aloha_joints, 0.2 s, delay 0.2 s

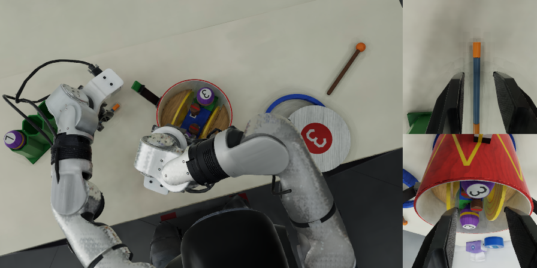R joints -135 -12 106 -6 30 43 67, 264 25 149, 35 -26 -90, 55 83 -3, 42. L joints -78 41 -64 51 -18 36 -65, 379 173 38, 12 -23 -97, -86 -51 1, 27. Camera 86 30 932, 21 -5 -98, -24 -97 0
[-1.366, 0.709, -1.125, 0.891, -0.310, 0.622, -1.141, 0.33, -2.358, -0.206, 1.843, -0.106, 0.519, 0.751, 1.175, 0.52]

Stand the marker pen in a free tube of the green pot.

[-1.332, 0.618, -1.128, 1.055, -0.300, 0.514, -1.096, 0.34, -2.372, -0.220, 1.835, -0.104, 0.519, 0.736, 1.193, 0.51]
